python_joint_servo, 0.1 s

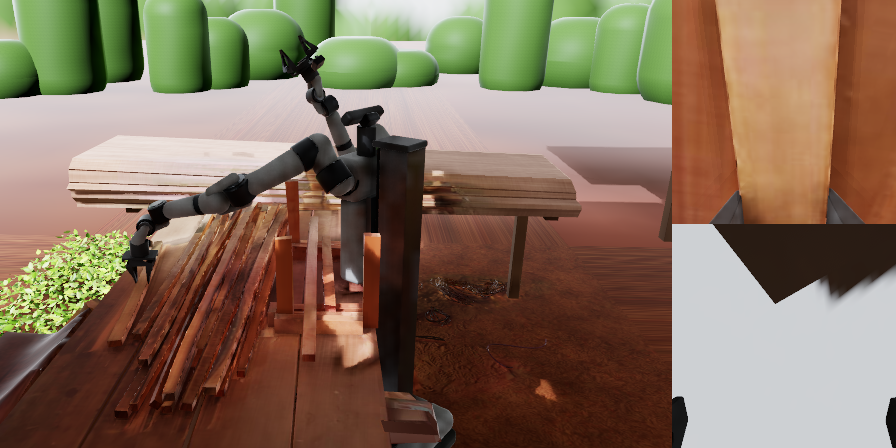R joints -35 20 7 -142 2 11 -6, 435 -105 730, 37 40 84, -16 -86 48, 89. L joints -49 43 -35 -43 -13 26 -70, 533 516 32, 2 2 -100, -70 -71 -3, 34. Torso joints 539. Base. Camera -1035 1462 853, 59 -73 -34, -78 -63 0
right.servo_j([-0.609, 0.341, 0.120, -2.485, 0.042, 0.191, -0.103])
right.gripper.move(0.089)
left.servo_j([-0.856, 0.759, -0.612, -0.755, -0.235, 0.456, -1.227])
left.gripper.move(0.034)
torso.move(0.539)
base.move(0.000, 0.000, 0.000)

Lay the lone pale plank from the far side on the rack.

left.servo_j([-0.970, 0.934, -0.867, -1.003, 0.017, 0.580, -1.176])
left.gripper.move(0.000)
